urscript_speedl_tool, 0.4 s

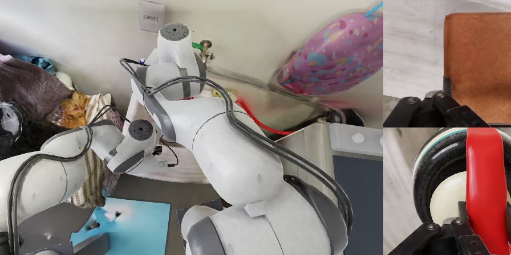R 37 760 367, 6 100 -2, 46 -1 89, 34. L -73 953 175, -3 100 -4, -99 -3 -10, 64. Camera 983, 13 94 31, 99 -14 0

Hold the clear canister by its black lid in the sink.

speedl(in_tool([0.004, 0.000, 0.074, 0.00, 0.00, 0.00]), a=5) # right
rq_move(255) # right
speedl(in_tool([-0.023, -0.006, 0.047, 0.02, 0.11, -0.10]), a=5) # left
rq_move(185) # left
